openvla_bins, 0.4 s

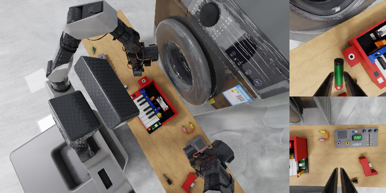R 200 271 631, 0 23 97, 52 83 -20, 0. L -40 -145 778, 2 20 98, 5 98 -20, 16. Camera 1167, 0 -23 -97

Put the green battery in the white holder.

128 128 128 128 128 128 1 146 141 121 114 125 72 4
